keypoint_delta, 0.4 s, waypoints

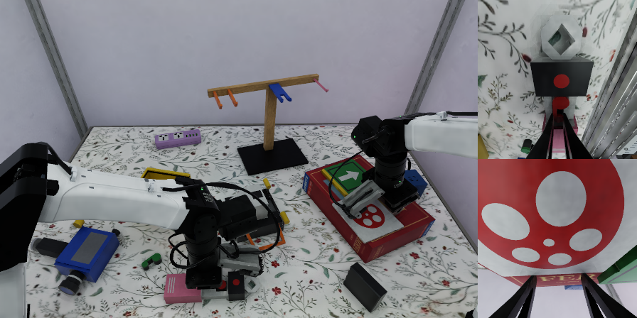R 352 567 492, 30 94 14, -39 -2 92, 60. L -75 614 317, -1 100 -1, 4 -1 -100, 13. Camera 647, -1 65 76, 100 1 0

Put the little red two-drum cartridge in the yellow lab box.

R494498488485502494489505486 L500500500500500504500500495
